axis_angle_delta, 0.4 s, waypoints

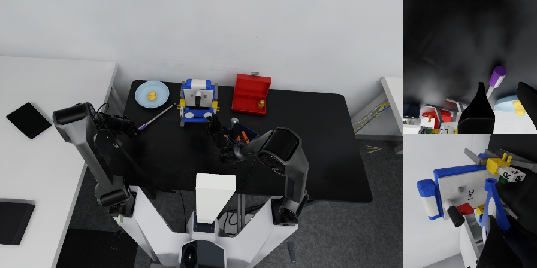R 342 -12 181, 88 31 -37, -36 -9 -93, 14. L 353 339 52, 36 -37 -85, 69 72 -2, 49. Camera -150 14 988, 46 1 -89, 5 -100 2

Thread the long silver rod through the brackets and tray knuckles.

right position: 2.3 0.5 -0.3; rotation: 0.23 0.70 -0.68 1.6; gripper: 0.0
left position: 0.4 0.5 -0.1; rotation: 0.90 -0.36 0.25 1.2; gripper: 5.0
